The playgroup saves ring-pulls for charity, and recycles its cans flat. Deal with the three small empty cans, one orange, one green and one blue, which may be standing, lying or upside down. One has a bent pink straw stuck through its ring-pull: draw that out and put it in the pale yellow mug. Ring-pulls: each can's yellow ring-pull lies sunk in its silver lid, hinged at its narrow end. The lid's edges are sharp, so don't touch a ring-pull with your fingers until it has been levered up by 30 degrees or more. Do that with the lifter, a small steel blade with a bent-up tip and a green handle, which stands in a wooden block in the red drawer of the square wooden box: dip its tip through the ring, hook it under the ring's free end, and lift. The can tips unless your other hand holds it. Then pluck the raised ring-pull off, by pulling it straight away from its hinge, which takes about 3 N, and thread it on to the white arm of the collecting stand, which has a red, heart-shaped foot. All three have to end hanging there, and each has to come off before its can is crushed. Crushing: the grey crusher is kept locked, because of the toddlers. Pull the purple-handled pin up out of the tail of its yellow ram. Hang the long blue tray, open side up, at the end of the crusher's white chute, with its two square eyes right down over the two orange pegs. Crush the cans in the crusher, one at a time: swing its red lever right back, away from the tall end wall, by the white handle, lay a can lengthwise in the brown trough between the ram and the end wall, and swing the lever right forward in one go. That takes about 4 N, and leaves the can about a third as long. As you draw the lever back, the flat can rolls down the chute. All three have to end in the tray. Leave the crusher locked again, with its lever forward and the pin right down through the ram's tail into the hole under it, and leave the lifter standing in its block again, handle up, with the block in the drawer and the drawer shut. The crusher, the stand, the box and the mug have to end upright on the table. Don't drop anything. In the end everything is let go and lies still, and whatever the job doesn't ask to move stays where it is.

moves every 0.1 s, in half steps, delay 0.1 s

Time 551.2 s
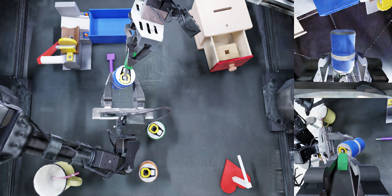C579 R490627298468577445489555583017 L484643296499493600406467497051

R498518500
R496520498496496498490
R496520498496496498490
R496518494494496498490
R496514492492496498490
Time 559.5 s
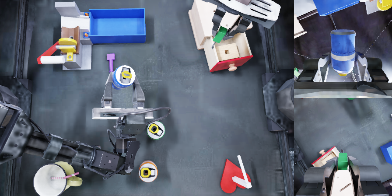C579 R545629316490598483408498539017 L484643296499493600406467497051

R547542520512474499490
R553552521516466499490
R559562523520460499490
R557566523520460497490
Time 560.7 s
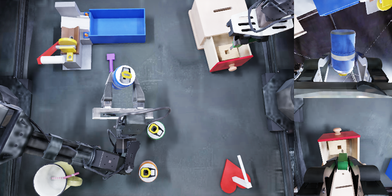C579 R563650321488599504402489485017 L484643296499493600406467497051

R504532506502492494490
R504532504500492494490
R502534502500492494490
R502534502500492494490
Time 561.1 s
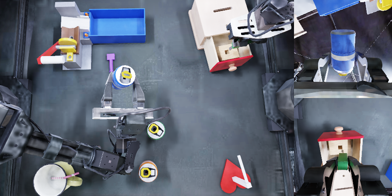C579 R564654322487599506402489482017 L484643296499493600406467497051

R500534502500492494490
R500528502498492494490
R500524502498494494490
R502520500498494494490
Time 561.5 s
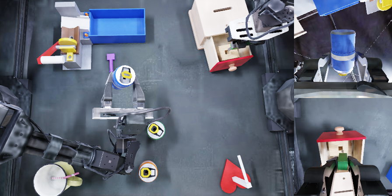C579 R564656322487599507403489481017 L484643296499493600406467497051

R502518500498496494490
R502518502498496494490
R502516500498496494490
R502512500498496494490
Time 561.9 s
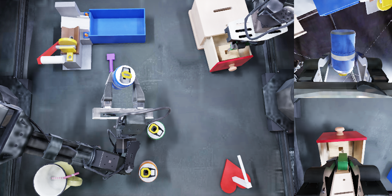C579 R564657322488599506402489480017 L484643296499493600405467497051

R500508500
R500504500
hold
hold
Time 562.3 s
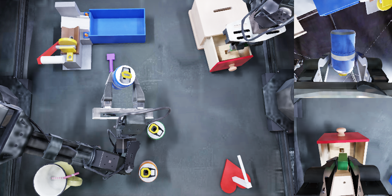C579 R564658322490599505403492479017 L484643296499493600405467497051

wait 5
R496500504502502502490
R496502506502506502490
R496502504
hold
R500502500
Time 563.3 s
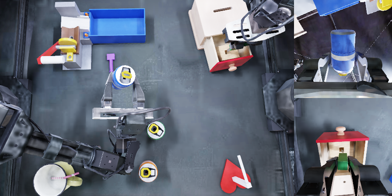C579 R564658323490599506402491480017 L484643296499493600405467497051

hold
R498508500498502498490
R500514500
R498512502
R500514500498500498490
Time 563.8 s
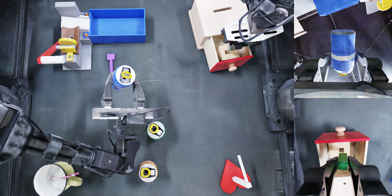C579 R563660323491599505402492481017 L484643296499493600405467497051

R500516500496500496490
R500516500
R500514500
R498514502498500498490
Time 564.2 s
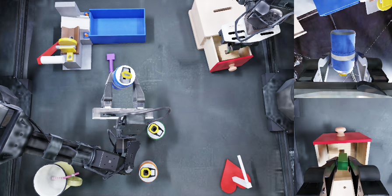C579 R563662323493600504402494481017 L484643296499493600405467497051

R500514500
R500516500496500496490
R502516500
R500512500
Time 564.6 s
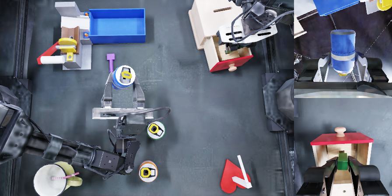C579 R563665323495600502402496481017 L484643296499493600405467497051

R500512502498500498490
R500516500
R500514500
R500514500498500498490
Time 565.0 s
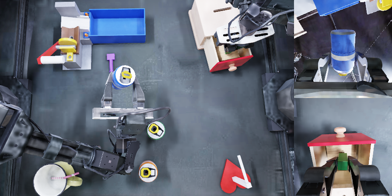C579 R563667323496600502402496481017 L484643296499493600405467497051

R502516498
R502514498496500498490
R502508498
R504504498
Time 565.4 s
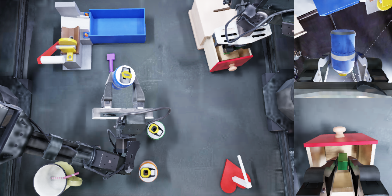C579 R562669324497600501402497481017 L484643296499493600405467497051

R500500500
hold
hold
hold
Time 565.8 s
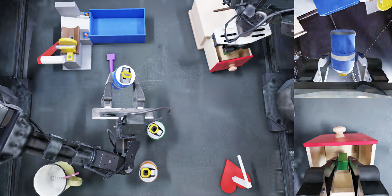C579 R562669324497600500402498481017 L484643296499493600405467497051

hold
R500500500500500500521 L524514505492502498490
R500500500502500500521 L548530508484504497490
R500500500502500500517 L565538517478502493490
L573540524478498491490
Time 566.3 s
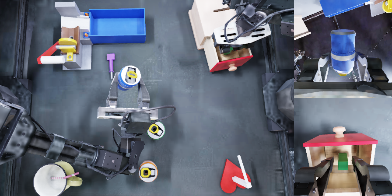C579 R562669324497600500402497481037 L490646297501500600404470501051

L575538526481498489490
L577534528483498487490
L579530528483500485490
L579528530483500485490
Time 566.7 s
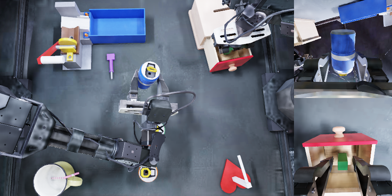C579 R562669324497600501402498481037 L504651301500512599402479503051

L579528530481504485490
L578530532481506487490
L563524523486506491490
R502486500 L535514512492504496490
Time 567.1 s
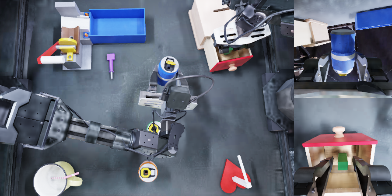C579 R562669323498600501402498481037 L516656306504522597401487507051

R502472500 L516506503
R500454500 L508502500
R496440504 L506502500
R484434501498506504500 L504504500
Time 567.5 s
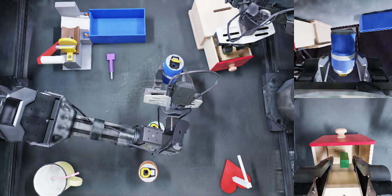C579 R563665323498600500402498481037 L518656307505523597401488508051

R476434497494510504500 L504504500
R456436490492514506500 L504502500
R441440483492516506500
R439448481494514506500
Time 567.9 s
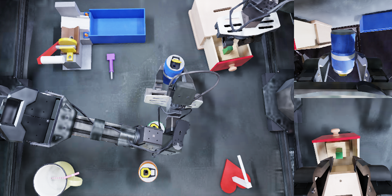C579 R559654322497600497401496488037 L518656306505524597401488508051

R437454481492512504506
R433454481492512504506
R431452479492510504500
R429452476494510504500
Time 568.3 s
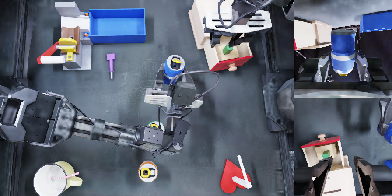C579 R547645317494600493400494498043 L518656306505524597401488508051

R427452478494510502500
R427456478494510502500
R427462476494510504500
R435468479494512504500
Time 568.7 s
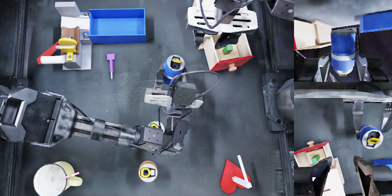C579 R535639313493599490400493505043 L518656307505524597401488508051

R443472481494510504500
R451476486494508504500
R464482490496506504500
R470492493496506504500
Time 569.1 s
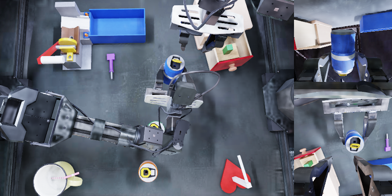C579 R527635310491599487401492512043 L518656307505524597401488508051

R472496493496506504500
R474498493496506502500
R476498493496506504500
R478498495496506504500
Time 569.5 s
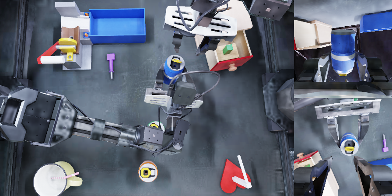C579 R525636309490598485401493515043 L518656307505524597401488508051

R476498495496506504500
R476496495498506504500
R480496497
R486494497
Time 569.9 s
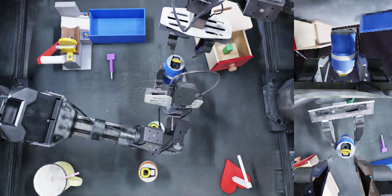C579 R522637307489598484402492520043 L518656307505524597401488508051

R492492502
R494492502
R494492502
R494492502
R496494502
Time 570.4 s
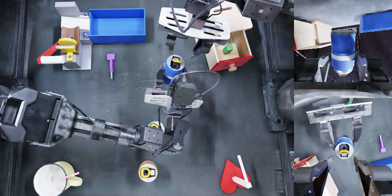C579 R521637307488598484402492520043 L518656307505524597401488508051

R496498500
hold
hold
hold
